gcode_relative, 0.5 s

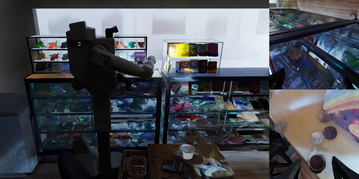R 435 321 35, -44 38 -82, 74 66 -9, 47. L 352 248 -100, 75 1 -66, -66 1 -75, 89. Camera 62 -1807 640, 13 93 -34, 99 -14 0

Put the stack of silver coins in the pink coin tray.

T1 G91 G1 X0.0 Y-1.7 Z-18.9 A0.1 B-0.1 C0.1 S47.3
T2 G91 G1 X0.0 Y0.0 Z0.0 A0.0 B0.0 C0.0 S89.0
